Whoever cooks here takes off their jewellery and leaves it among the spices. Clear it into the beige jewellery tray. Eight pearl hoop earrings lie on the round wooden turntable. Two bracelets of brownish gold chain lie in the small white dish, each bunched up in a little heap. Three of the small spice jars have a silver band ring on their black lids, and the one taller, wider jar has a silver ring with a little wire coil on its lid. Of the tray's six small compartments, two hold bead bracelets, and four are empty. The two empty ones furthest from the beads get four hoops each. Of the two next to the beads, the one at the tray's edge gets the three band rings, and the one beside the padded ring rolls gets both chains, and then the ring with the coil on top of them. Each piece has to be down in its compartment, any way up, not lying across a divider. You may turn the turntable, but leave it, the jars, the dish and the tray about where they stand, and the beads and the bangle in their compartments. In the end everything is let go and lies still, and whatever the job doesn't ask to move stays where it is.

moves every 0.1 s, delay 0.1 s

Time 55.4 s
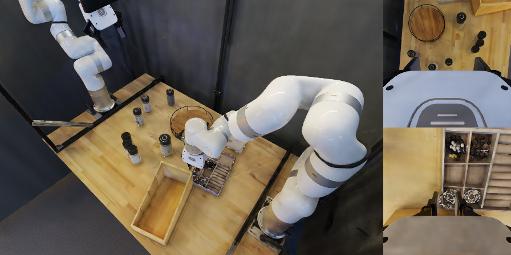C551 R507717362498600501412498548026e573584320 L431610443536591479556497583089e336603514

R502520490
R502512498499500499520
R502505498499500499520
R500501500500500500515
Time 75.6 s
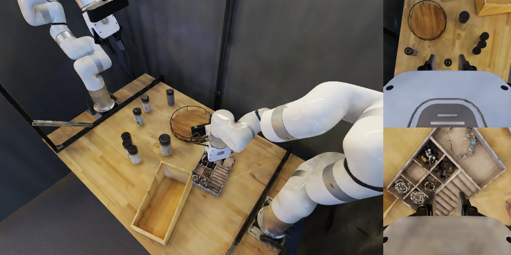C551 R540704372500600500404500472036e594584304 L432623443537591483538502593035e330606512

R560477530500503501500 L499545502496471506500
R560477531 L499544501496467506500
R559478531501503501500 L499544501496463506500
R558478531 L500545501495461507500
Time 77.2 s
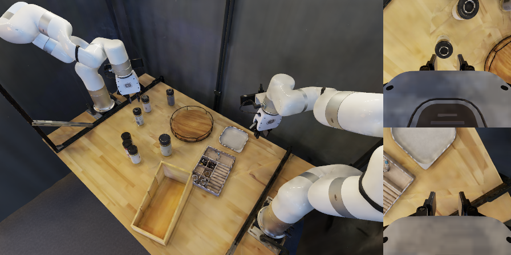C551 R581690393500600500403500474036e601586295 L432690444502600500407502464035e330594471

L497525501499490503500
L497521502
L498515500
L498511501
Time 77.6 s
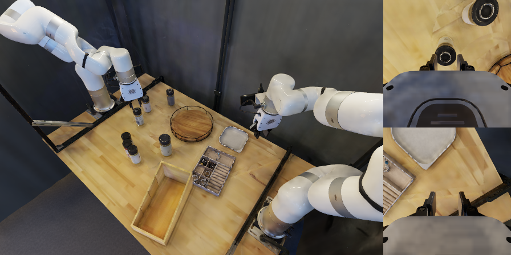C551 R581690393500600500403500474036e601586295 L431697444501600500409501459035e334592469

L498506501
L498503501
hold
hold
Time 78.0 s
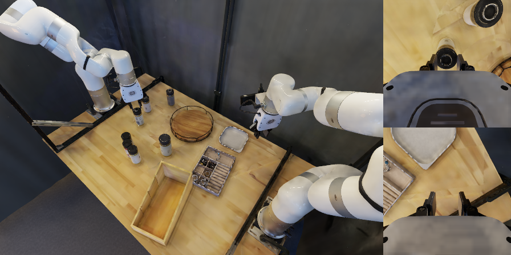C551 R581689393500600500403500474036e601586295 L431698444500600500409500459035e336591469

hold
L500502499
L500503499
L499503500
L499503500
L500503500
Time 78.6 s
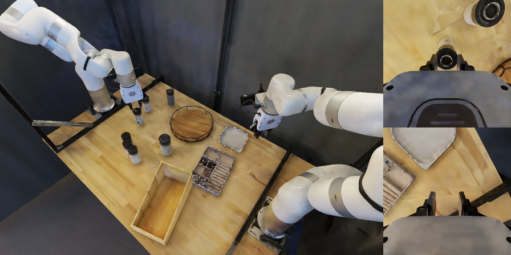C551 R581689393500600500403500474036e601586295 L431699444500600500409500459035e337590469

L500503500
L499503500
L499503500
L500503500
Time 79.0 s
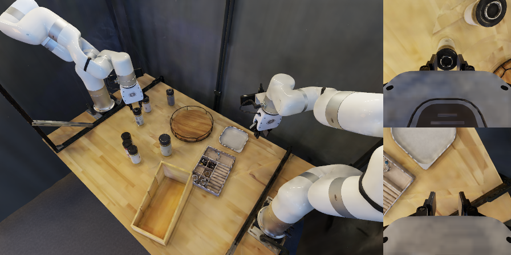C551 R581689393500600500403500474036e601586295 L431700444500600500409500459035e337590469

L500503500
L499502500
L499502500
L500502500
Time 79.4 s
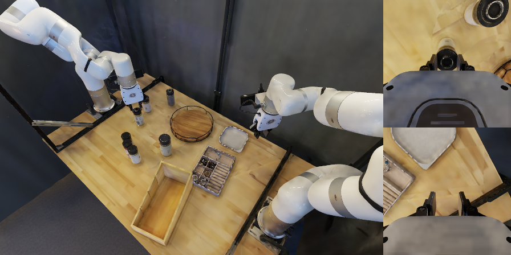C551 R581689393500600500403500474036e601586295 L431701444500600500409500459035e338590469

L500502501
L500502501
L500502500
L500500500
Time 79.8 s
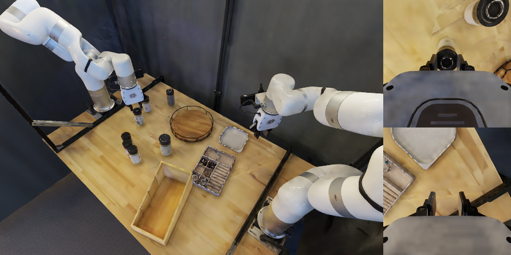C551 R581689393500600500403500474036e601586295 L431701444500600500409501459035e338590469

hold
L500499500
L500498500
hold
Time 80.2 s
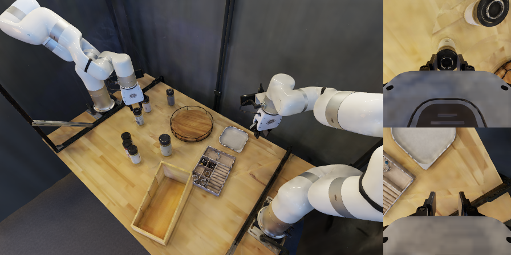C551 R581689393500600500403500474036e601586295 L431701444500600500409500459035e338590469

L501497500
L501496500
L502496499500500499479
L502497499500500499479
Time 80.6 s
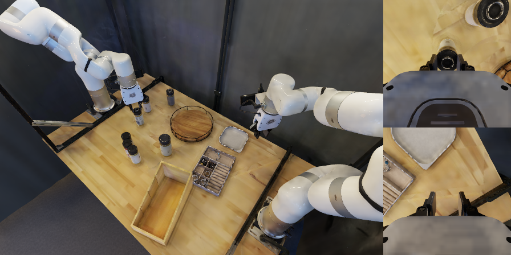C551 R581689393500600500403500474036e601586295 L431701444500600501409500459029e338590469

L501498500500500499485
L501499500500500499493
L501499500500500500493
L500500500500500500493
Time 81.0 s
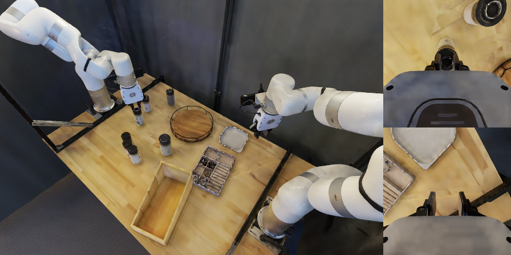C551 R581689393500600500403500474036e601586295 L431700444500600501409500459021e337590469

hold
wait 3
L507491499
L515483497
L538484489
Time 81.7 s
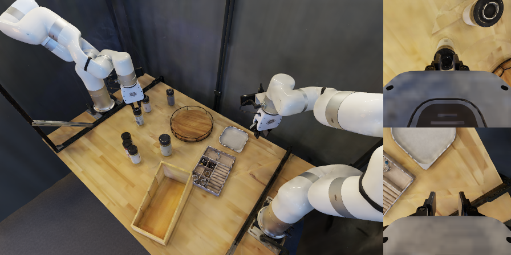C551 R581689393500600500403500474036e601586295 L434697444500600501409501459021e343588468

L555491484
L559501477499502502490
L559507473499503502490
L557511468498502501490
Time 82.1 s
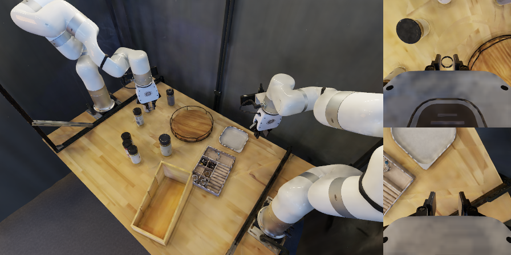C551 R581689393500600500403500474036e601586295 L458696438501600502408502460021e367583467

L556513464498502501490
L553515460498503501490
L552515457498503501490
L549515454498502502490
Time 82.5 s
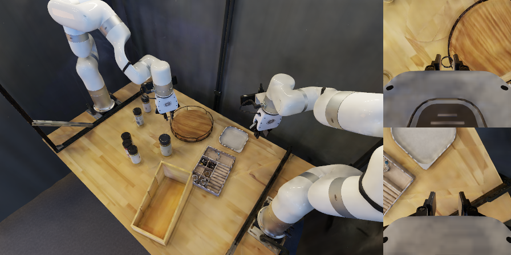C551 R581689393500600500403500474036e601586295 L480701423501600502407502464021e398587471

L548515454498501501490
L545515451
L542514449499501500490
L539514446499502500490
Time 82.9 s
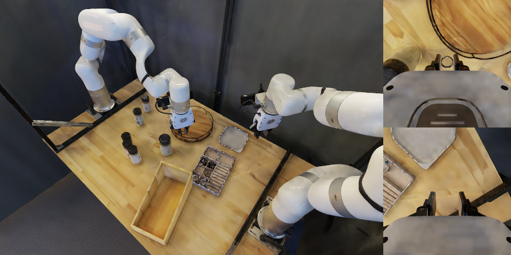C551 R581689393500600500403500474036e601586295 L497706402501600501406501466021e420601465

L537514445
L532516446499500500504
L529517447
L522519457499500500490
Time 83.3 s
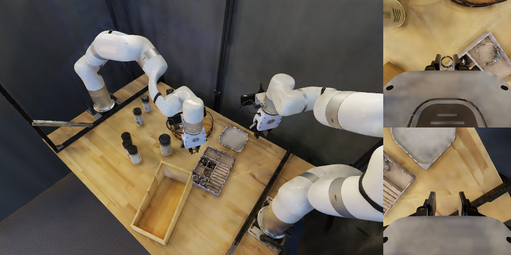C551 R581689393500600500403500474036e601586295 L509712379500600501405500468021e431620450

L518520466
L513519482500499499504
L507517490
L504509498500499500490
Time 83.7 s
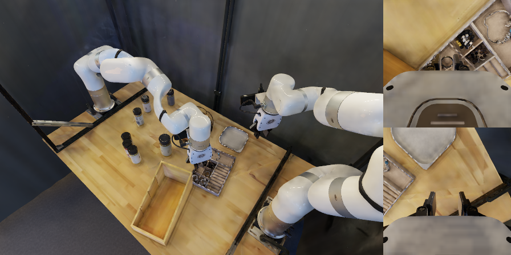C551 R581689393500600500403500474036e601586295 L513719369500600500405500468021e434635440

L502503499
L501500500500500500504
hold
L500501500500500500490
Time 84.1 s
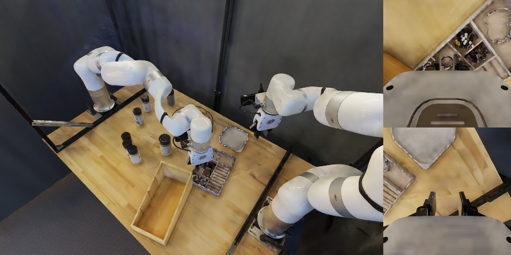C551 R581689393500600500403500474036e601586295 L514720369500600500405500468021e434637439

hold
L499506500
L498511500500501500504
L498509501500501501517
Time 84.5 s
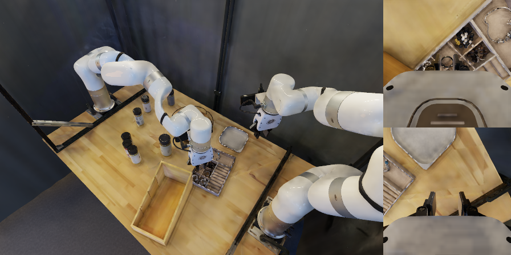C551 R581689393500600500403500474036e601586295 L514722368501600499405500468021e434638439

L499505501501500501516
L501501500500499500512
hold
hold
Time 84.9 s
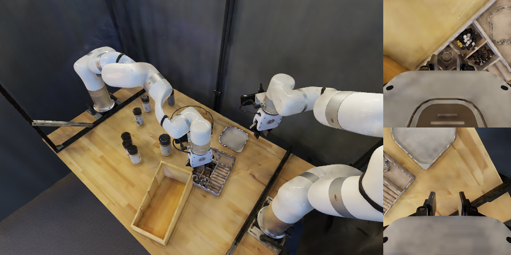C551 R581689393500600500403500474036e601586295 L513723369500600500405500468035e434638439

hold
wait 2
L499486501
L499473503
L494463522
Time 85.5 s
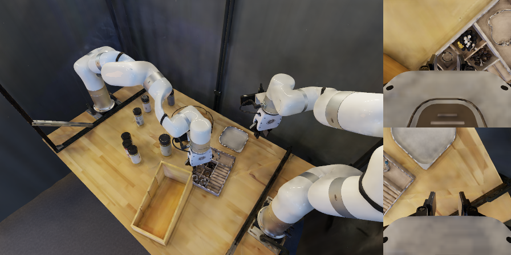C551 R581689393500600500403500474036e601586295 L513718369499600500405499468035e433632442

L487462542500501499500
L478472558
L473482559501503500500
L470490566502504501500
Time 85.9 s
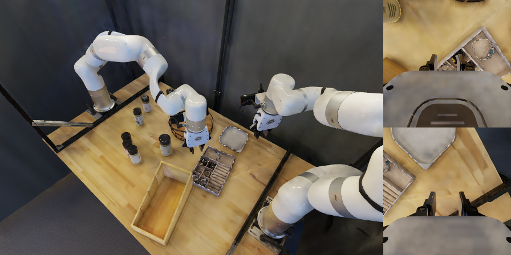C551 R581689393500600500403500474036e601586295 L507707390501600499405500469035e427611456

L472490565501503501500
L473490563501502500500
L474490565501502500500
L473490565501503500500
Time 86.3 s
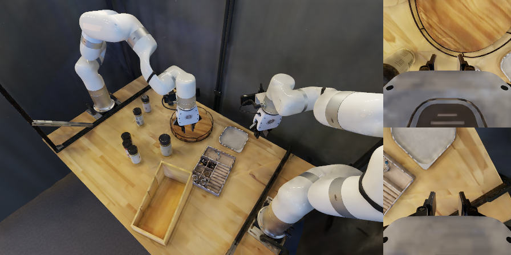C551 R581689393500600500403500474036e601586295 L497703417500600499404500474035e413595469

L474490565501503500500
L474490564
L476490564501501500500
L476490566501502500500
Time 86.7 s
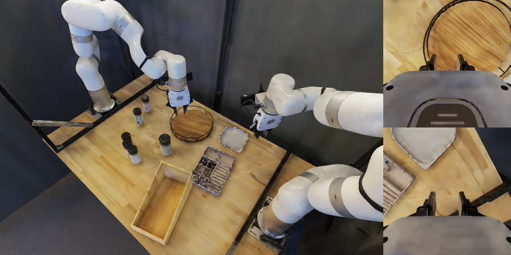C551 R581689393500600500403500474036e601586295 L487699444499600499402499478035e397586474

L477490566
L478491564501500499500
L478492564
L480499554500500500500
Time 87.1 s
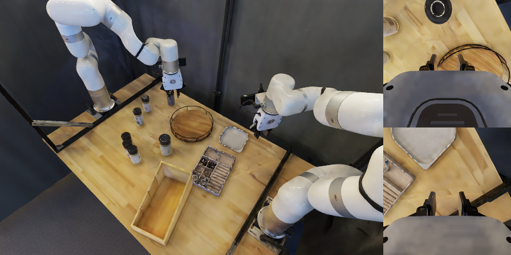C551 R581689393500600500403500474036e601586295 L477695470500600500402500481035e384582474

L484504545
L489510528
L494513515
L496510505
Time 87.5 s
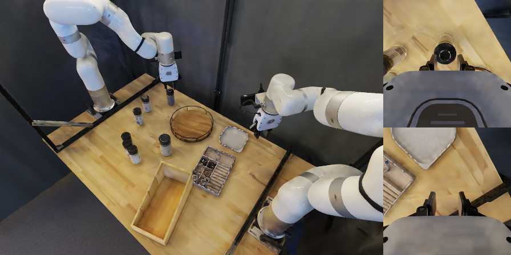C551 R581689393500600500403500474036e601586295 L473698482501600500402501481035e380582474

L497505502
hold
hold
L500502501
L500502501
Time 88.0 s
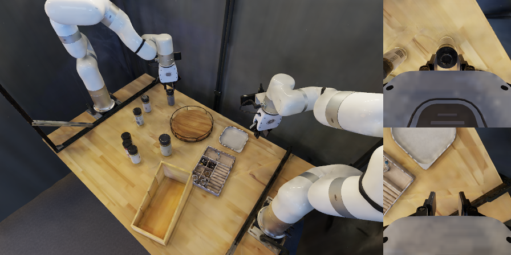C551 R581689393500600500403500474036e601586295 L473699483500600500402500481035e380582475

L499503501
L500503501
L500503501
L500503500
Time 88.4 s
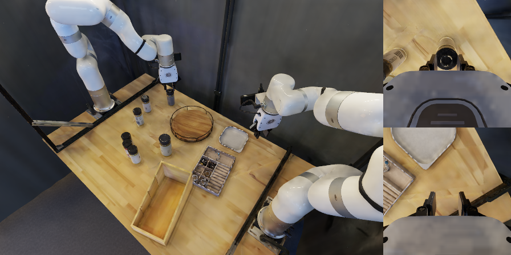C551 R581689393500600500403500474036e601586295 L472700483500600500402500481035e381582475

L500502500501500500478
L499501500501500500478
L500501499500500500484
L500500500500500500493
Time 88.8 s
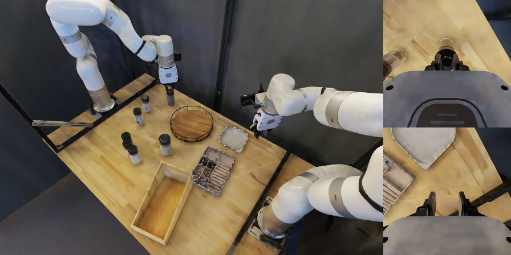C551 R581689393500600500403500474036e601586295 L472701483500600501402500481021e381582475

L500500500500500500493
L500500500500500500493
L503491493
L505482485
L516483464
L522490447
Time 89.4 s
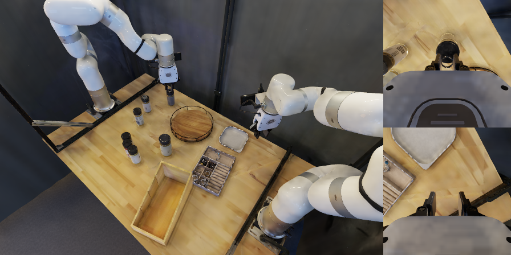C551 R581689393500600500403500474036e601586295 L476696473500600501402500479021e383582474

L523502437
L524508437
L523512436
L523513436
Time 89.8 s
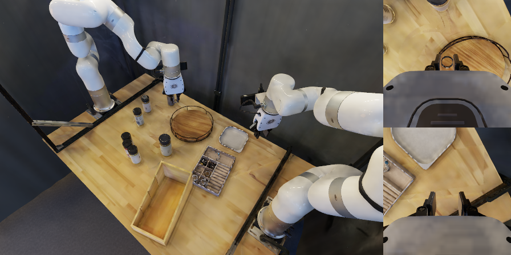C551 R581689393500600500403500474036e601586295 L485699447500600501402500480021e395585473

L523514436
L523514437
L524513438
L525513438
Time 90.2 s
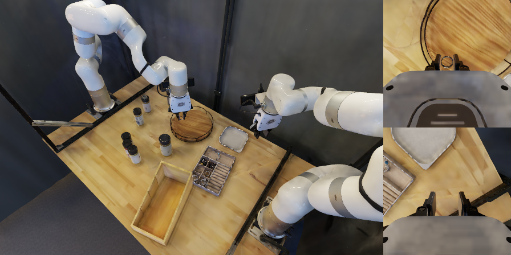C551 R581689393500600500403500474036e601586295 L493704424500600501402500481021e409592469

L525514438
L525514439
L526514439
L527514439
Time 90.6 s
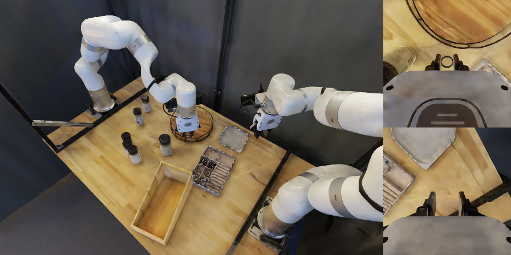C551 R581689393500600500403500474036e601586295 L502710398499600501402500481021e423606458

L526516441
L526517443
L522518454
L519520464
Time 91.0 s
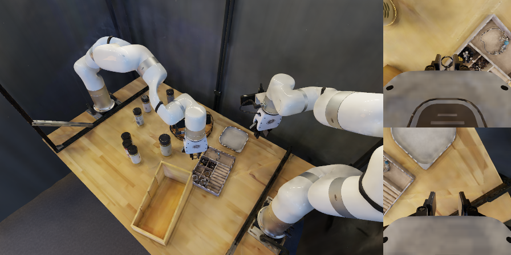C551 R581689393500600500403500474036e601586295 L510717373499600501402499481021e431627442

L514519480
L509517490
L505509498499499499516
L502502499499499499516
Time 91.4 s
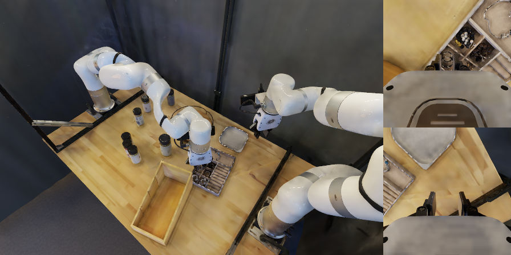C551 R581689393500600500403500474036e601586295 L513723368500600500402500481023e433637437

L500499501500500500513
hold
hold
hold
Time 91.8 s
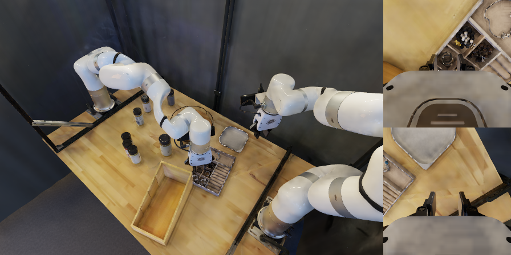C551 R581689393500600500403500474036e601586295 L513722369500600500402500481036e432633439

hold
L499487505
L497475509
L490463528
L480462545500499500500
L472468558
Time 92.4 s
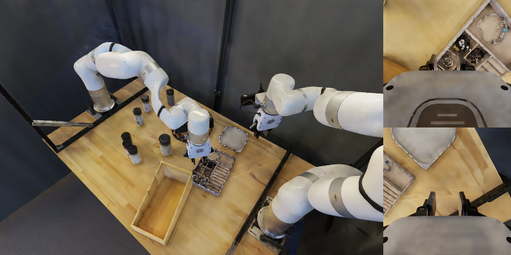C551 R581689393500600500403500474036e601586295 L510711380500600499402500479036e428620446

L466476559501499500500
L462484562502497501500
L461486562502497501500
L460489561501498500500
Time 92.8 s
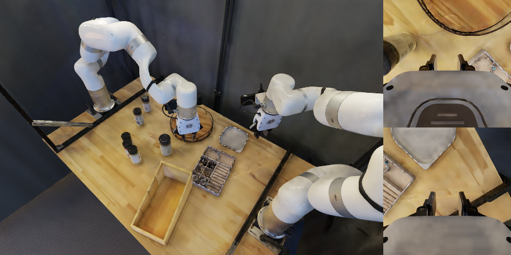C551 R581689393500600500403500474036e601586295 L495702407500600499403500475036e412596461

L459491561501497500500
L456493560501496501500
L456493558501497500500
L454494557501497500500
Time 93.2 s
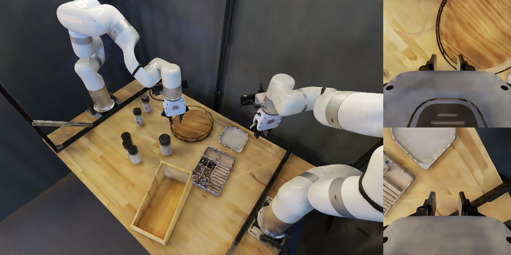C551 R581689393500600500403500474036e601586295 L480700428500600499404500472036e394586469

L452494556501496500500
L451494555501496500500
L450494553500497500500
L450494550500497499500
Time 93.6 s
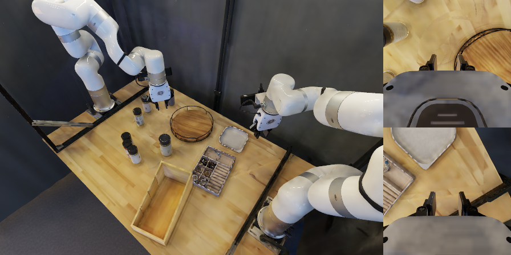C551 R581689393500600500403500474036e601586295 L460697449499600500405499468036e370582473

L450494548501496499500
L456498539
L463501532
L475507521
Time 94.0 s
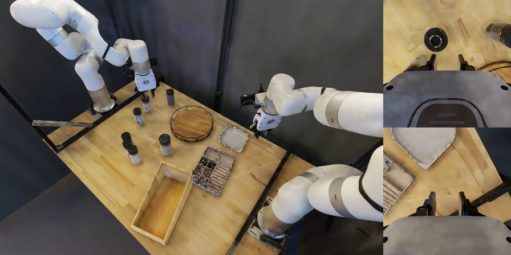C551 R581689393500600500403500474036e601586295 L442696466500600501406500466036e348585475

L486510512
L492508505
L496503502
hold
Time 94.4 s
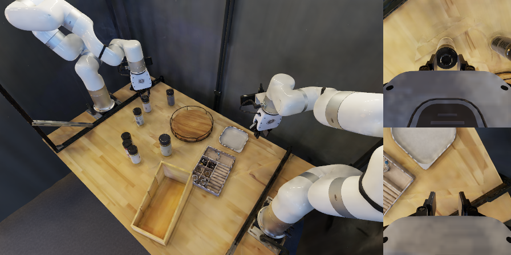C551 R581689393500600500403500474036e601586295 L438699469500600500406500465036e342587476

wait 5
L500501500
L500502500
L500503500
L499503500
L499503500
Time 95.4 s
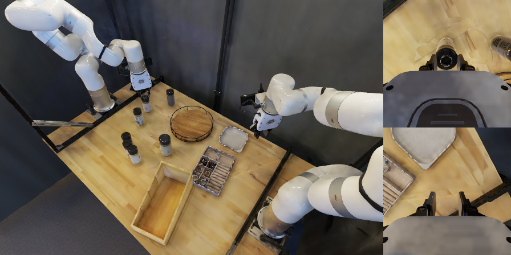C551 R581689393500600500403500474036e601586295 L438700469500600501406500465036e343587476

L500503500
L500503500499500501477
L500502500499500501477
L500500500500500500484
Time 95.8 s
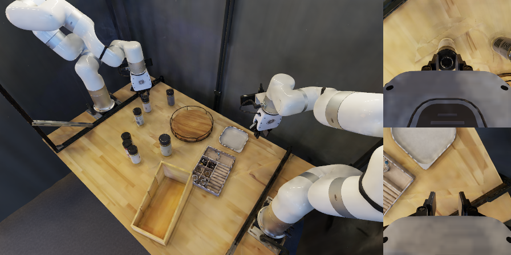C551 R581689393500600500403500474036e601586295 L438701469499600500406499465021e343587476

L501499500500500499493
L501500500500500500493
L500500499500500500493
hold
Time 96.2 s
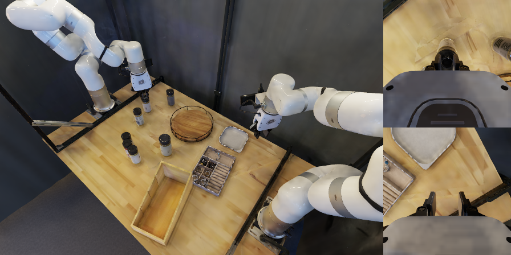C551 R581689393500600500403500474036e601586295 L438701469499600500406499465021e344587476

hold
hold
L506491495
L513481490
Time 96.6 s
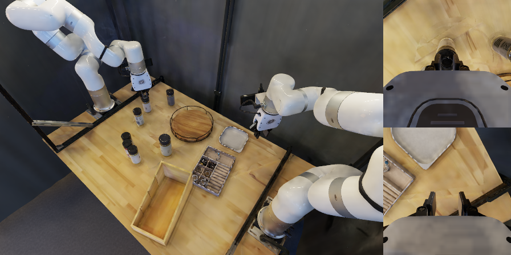C551 R581689393500600500403500474036e601586295 L439698468499600500406499465021e348585476

L534483474
L549491460
L551502453
L551507450
